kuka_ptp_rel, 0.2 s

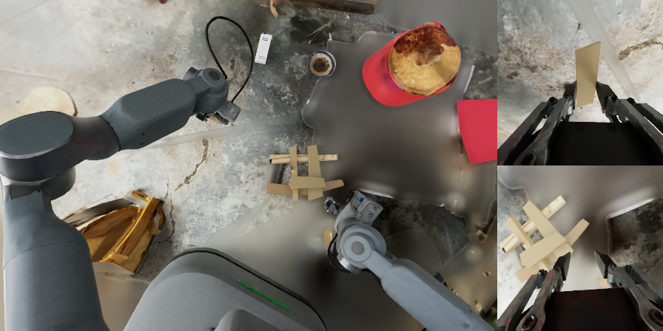R joints -13 54 -74 95 118 0 55, 365 -95 84, 26 5 -96, -6 -100 -7, 48. L joints 15 -40 55 -68 12 23 54, 430 414 75, 0 17 -99, -100 2 0, 32. Camera 295 184 1011, 5 2 -100, 47 -88 0

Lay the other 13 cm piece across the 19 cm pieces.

R: PTP_REL {A1 3.17, A2 -4.90, A3 -9.06, A4 5.31, A5 -8.51, A6 -8.35, A7 -5.36}
R: GRIP(48.6)
L: GRIP(0.0)
